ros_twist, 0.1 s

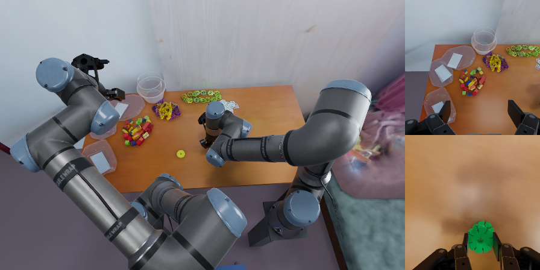R 370 -22 38, 0 0 -100, 35 -94 0, 39. L 372 361 442, 49 1 -87, 0 -100 -1, 87. Camera -177 48 1079, 51 -2 -86, -6 -100 -2

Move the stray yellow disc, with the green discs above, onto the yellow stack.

right_twist: {linear: {x: -0.039, y: 0.433, z: 0.021}, angular: {x: 0.00, y: 0.00, z: 0.00}}
right_gripper: {position: 0.030}
left_twist: {linear: {x: 0.000, y: 0.000, z: 0.000}, angular: {x: 0.00, y: 0.00, z: 0.00}}
left_gripper: {position: 0.087}
